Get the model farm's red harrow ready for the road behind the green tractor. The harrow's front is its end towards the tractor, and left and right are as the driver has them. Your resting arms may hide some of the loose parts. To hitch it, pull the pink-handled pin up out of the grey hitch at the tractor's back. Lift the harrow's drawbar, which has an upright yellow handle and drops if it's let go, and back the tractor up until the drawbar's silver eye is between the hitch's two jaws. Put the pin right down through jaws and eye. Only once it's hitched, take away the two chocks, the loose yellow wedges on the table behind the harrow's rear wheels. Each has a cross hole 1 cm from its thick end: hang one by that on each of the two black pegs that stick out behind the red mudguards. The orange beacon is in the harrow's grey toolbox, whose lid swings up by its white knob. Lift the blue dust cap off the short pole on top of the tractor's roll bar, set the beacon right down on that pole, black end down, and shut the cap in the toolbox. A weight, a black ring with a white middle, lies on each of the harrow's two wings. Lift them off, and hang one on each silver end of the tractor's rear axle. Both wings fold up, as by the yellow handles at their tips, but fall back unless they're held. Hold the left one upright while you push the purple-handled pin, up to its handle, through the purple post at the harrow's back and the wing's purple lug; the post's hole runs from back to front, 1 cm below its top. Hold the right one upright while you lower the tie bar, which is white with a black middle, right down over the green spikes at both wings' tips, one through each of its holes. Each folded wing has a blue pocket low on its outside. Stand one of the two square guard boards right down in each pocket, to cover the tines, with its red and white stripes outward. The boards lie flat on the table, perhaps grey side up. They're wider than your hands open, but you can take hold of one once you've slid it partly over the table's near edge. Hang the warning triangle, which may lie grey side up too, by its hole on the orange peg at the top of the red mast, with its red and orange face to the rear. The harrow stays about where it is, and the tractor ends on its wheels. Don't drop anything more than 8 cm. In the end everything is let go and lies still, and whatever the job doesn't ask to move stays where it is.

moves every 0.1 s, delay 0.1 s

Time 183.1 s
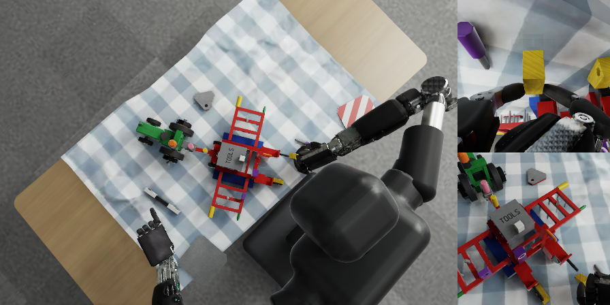C584 R552765275443580521460495408016e634710310 L443740229476571566493431572043e475675152

R505492503492515494490
R505492503493515495490
R505492503493514495490
R505493503492514494490
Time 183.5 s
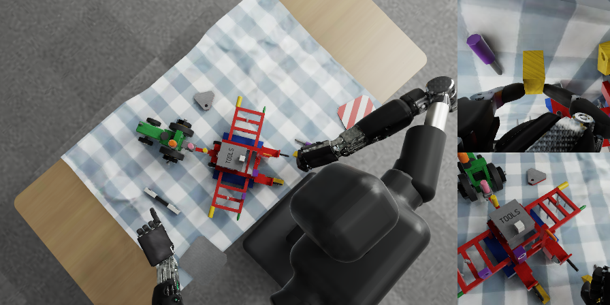C584 R555762276455587522441490420016e636708309 L443740229476571566493431572043e475675152

R504493504492515494490
R504493504493515494490
R504493503493515494490
R504493503492515494490
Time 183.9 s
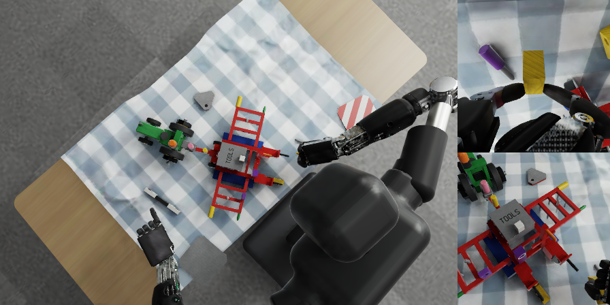C584 R557759277468593520423488437016e637707309 L443740229476571566493431572043e475675152

R504493503492514495490
R504493504493514495490
R502496502496508497490
hold
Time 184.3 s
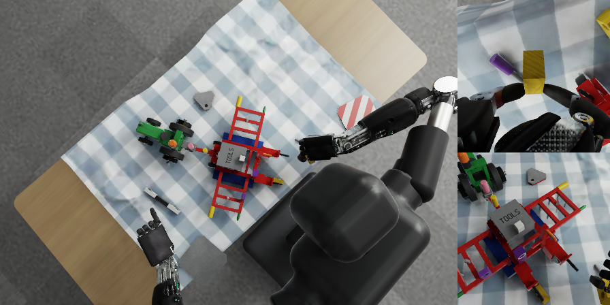C584 R558757278479597515412488455016e638706309 L443740229476571566493431572043e475675152

hold
hold
R499500501499503499490e498502501
R495502503496509498490e495505502
R491504505492517497490e489509504
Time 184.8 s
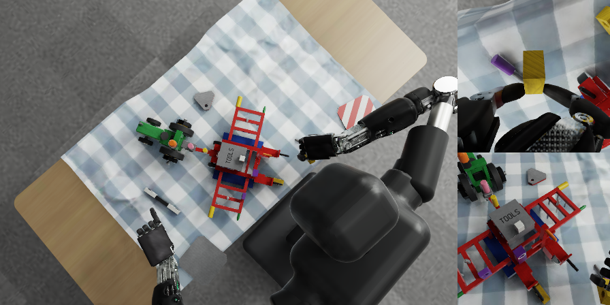C584 R558757279481597514409488459016e637707309 L443740229476571566493431572043e475675152

R489506506489523495490e485512506
R487507504487526492490e480513507
R487506501485526490490e477513508
R488505498485524489490e477510507
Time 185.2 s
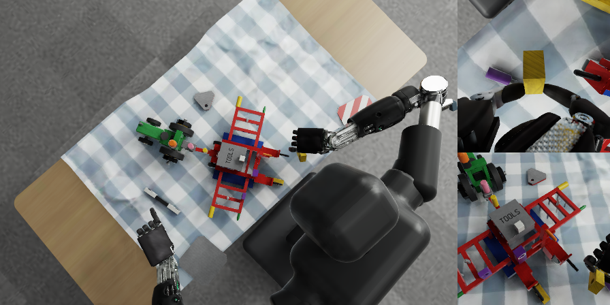C584 R554759280494600500400494495016e631711311 L443740229476571566493431572043e475675152

R491504496487521489490e478508506
R493502495490516490490e482506505
R495500496494509494490e488503503
R497500498498503498490e495501501
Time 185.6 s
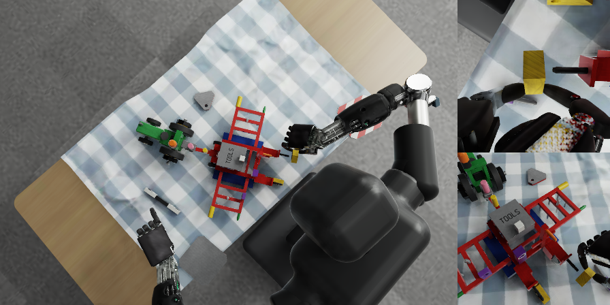C584 R550760279507598483403511522016e623714313 L443740229476571566493431572043e475675152

hold
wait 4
R499500501
R497500501
R496499501e493489505
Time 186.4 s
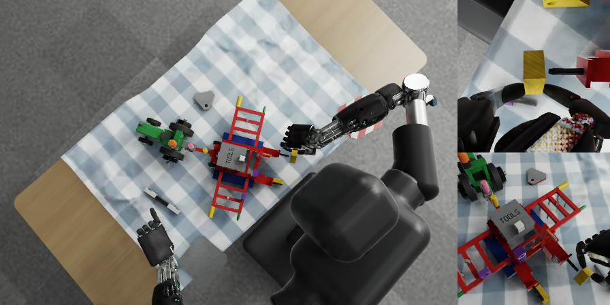C584 R550760279508598482404512524016e622714314 L443740229476571566493431572043e475675152

R496499500e492487506
R498500501
R499502500
R499503500
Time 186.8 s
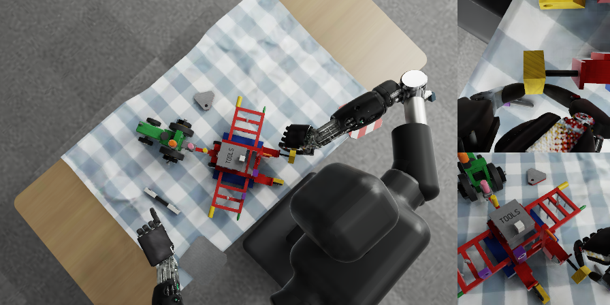C584 R549760278508598482404512524016e619712315 L443740229476571566493431572043e475675152

R499502502e497491503
R500502502e497489503
R500500504
R499499504
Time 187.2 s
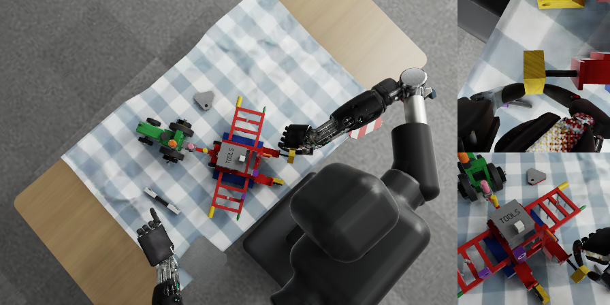C584 R548761279508598481404512523016e618710316 L443740229476571566493431572043e475675152

R499498503
R499497502
R498497500e497491503
R498498499e495491503
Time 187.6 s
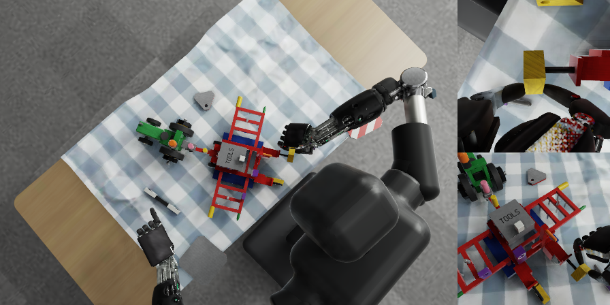C584 R548761279508598481404512524016e618709316 L443740229476571566493431572043e475675152

R498499500
R498500499
R498501500
R498501501
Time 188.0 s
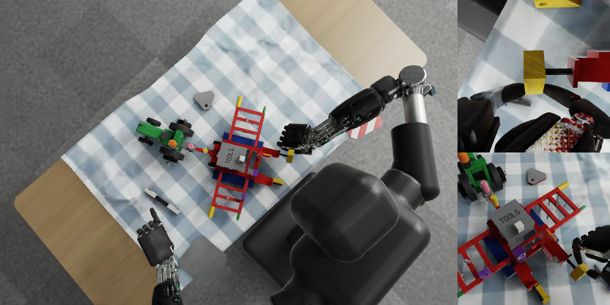C584 R547761279508598482404512524016e616707317 L443740229476571566493431572043e475675152

hold
Re499495501
Re499495501
hold
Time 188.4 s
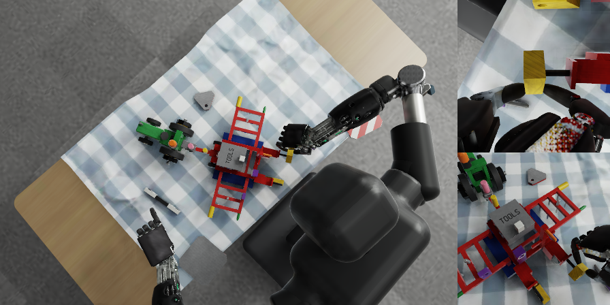C584 R547761279508598481404512523016e615707317 L443740229476571566493431572043e475675152

hold
hold
R499500500
R497501501
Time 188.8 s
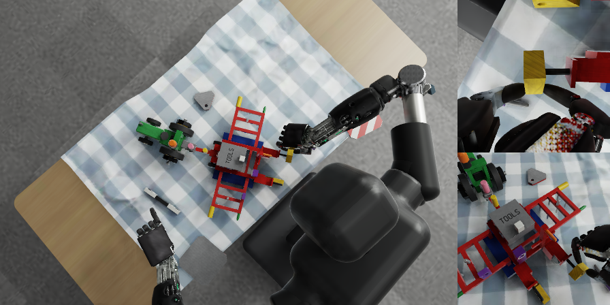C584 R547761279508598482404512524016e615707317 L443740229476571566493431572043e475675152

R496501501
R496501500
R496500499
R498500499
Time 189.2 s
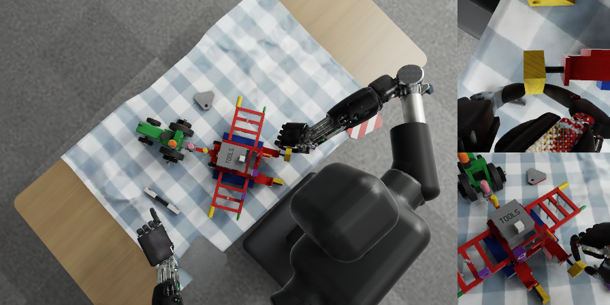C584 R545761280508598482404512524016e614707317 L443740229476571566493431572043e475675152

R498500499
R497501500e495495502
R496501500e494494502
R496500501
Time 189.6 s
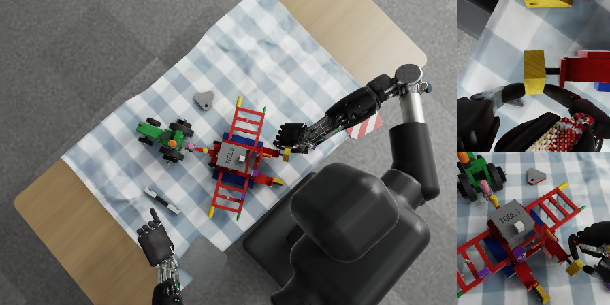C584 R544761280508598482404512524016e613706318 L443740229476571566493431572043e475675152

R496500500
R497501499
R498501499
hold
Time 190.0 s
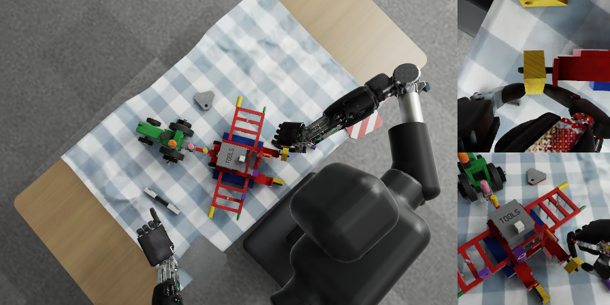C584 R543761280508598482404512524016e612706318 L443740229476571566493431572043e475675152

hold
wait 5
R500500500499500501520
R500500500499500501520
R500499501500501500514
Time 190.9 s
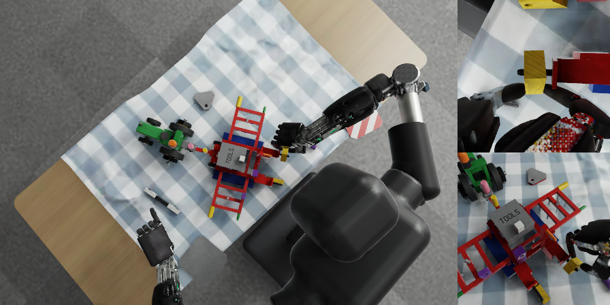C584 R543762280507598481403512523024e612706318 L443740229476571566493431572044e475675152

R500499501500501500506
hold
hold
hold
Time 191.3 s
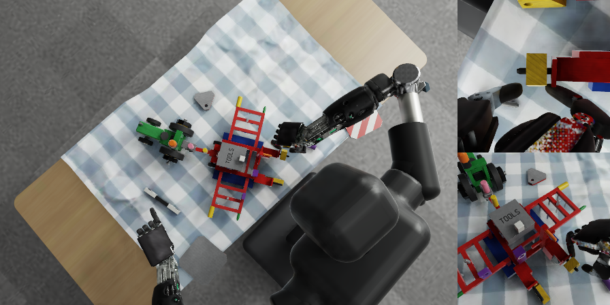C584 R543761280507598481404512524026e612706318 L443740229476571566493431572044e475675152

R501496503
R501491507
R501490508
R501489507502498502500
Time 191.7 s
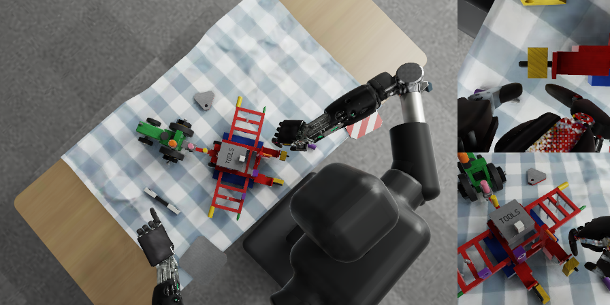C584 R543759282507598481404512524026e613704318 L443740229476571566493431572044e475675152

R501487507504496503500
R501486507505495503500e505483501
R501492504503497502500e502487501
R502493501505494505500
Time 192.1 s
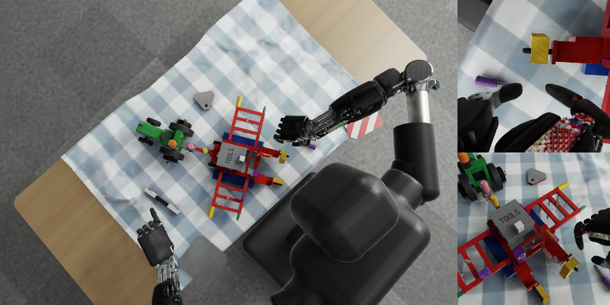C584 R544754285505599486402507520026e615699318 L443740229476571566493431572044e475675152

R503491498509489508500
R504490497511487509500
R504491496511487510500
R504491496511487510505
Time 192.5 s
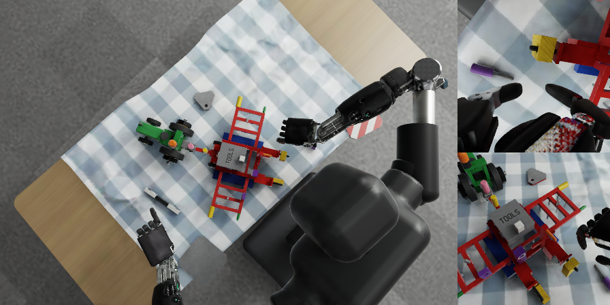C584 R545751284494600498400494504026e618695318 L443740229476571566493431572044e475675152

R504492496511487509505
R504492496511487509505
R504492495510487509500
R504493494510487509500
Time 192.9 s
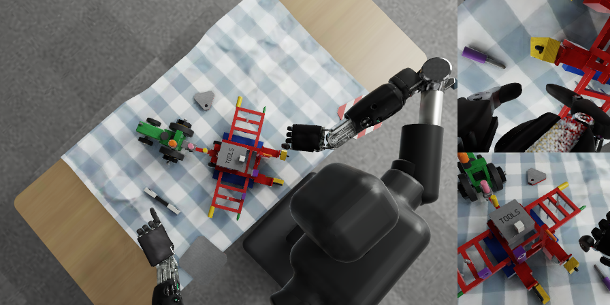C584 R546747282476596513404479480027e622692317 L443740229476571566493431572044e475675152

R504495493511488509500
R505496491511488509505
R505497489511487509505
R505500488510488508505
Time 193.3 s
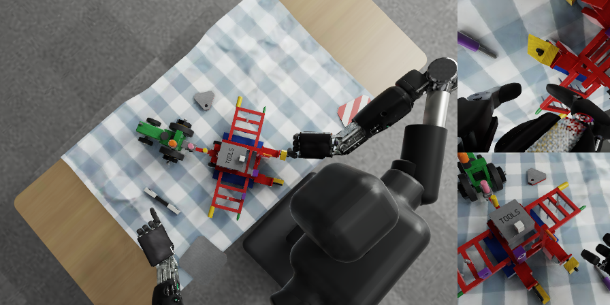C584 R548745279462590522412472462028e624690316 L443740229476571566493431572044e475675152

R505503486508490507505
R504503488506492506500
R504505487504494504506
R503507487504495502505e495514502
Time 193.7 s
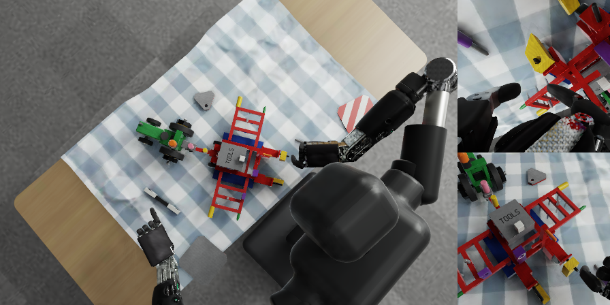C584 R549745274450582526421469447030e624690316 L443740229476571566493431572044e475675152

R503508486504495502500e494517502
R503507486503496502500
R504508486503496502500
R503508486503496503500
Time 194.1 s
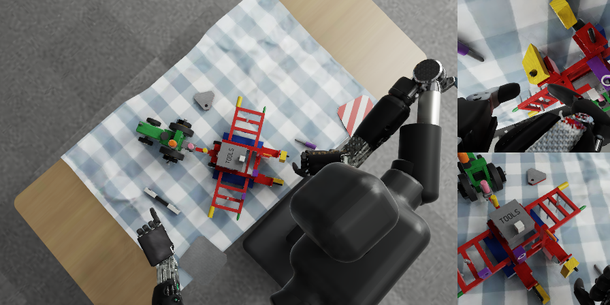C584 R550748269444578528427469439031e621696317 L443740229476571566493431572044e475675152

R502505491501497501500
R501506492502496501505e500514499
R501508490505495502505e499520499
R501511489504495501505
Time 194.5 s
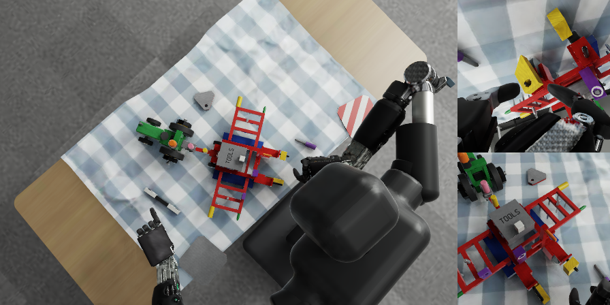C584 R551751265441575528431470434031e618700317 L443740229476571566493431572044e475675152

R501510488504495502500
R501510489505495502500
R500511489505494502505
R499512490506492502505e500520496
